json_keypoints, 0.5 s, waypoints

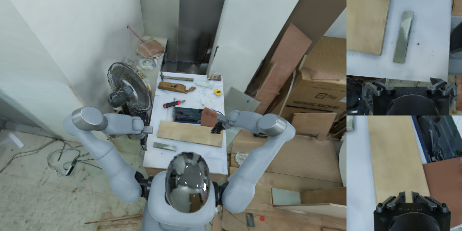R 488 -216 65, 9 33 -94, 97 -25 0, 15. L 334 243 100, 1 -14 -99, -100 -9 0, 101. Camera -104 45 1343, 48 3 -88, 9 -100 2
{"right": {"points": [477.3, -255.2, 178.4, 471.0, -211.8, 65.3, 504.8, -220.5, 65.4]}, "left": {"points": [332.9, 260.0, 219.2, 274.1, 237.5, 100.4, 394.8, 248.9, 100.3]}}

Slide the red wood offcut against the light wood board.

{"right": {"points": [388.0, -266.0, 165.6, 377.3, -224.5, 53.1, 397.3, -224.4, 53.0]}, "left": {"points": [333.2, 260.9, 219.1, 274.3, 238.2, 100.4, 395.3, 249.9, 100.3]}}
